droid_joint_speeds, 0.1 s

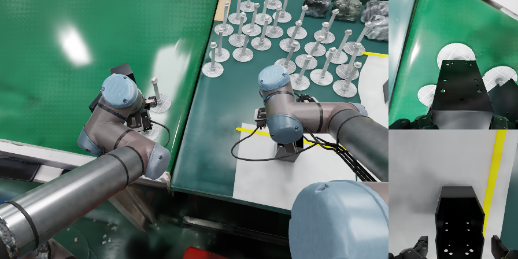R joints 89 -81 119 -123 -114 102, 458 -288 88, -7 -41 -91, 98 -20 1, 87. L joints 59 -90 126 -148 -70 -40, 547 238 150, 48 11 -87, -23 97 0, 63. Camera 9 8 880, 53 4 -85, 2 -100 -4

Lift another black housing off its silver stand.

[-0.31, -0.27, 0.08, 0.04, 0.55, -0.25, 0.00, 0.00, -0.09, -0.10, 0.18, 0.00, 0.00, 0.73]
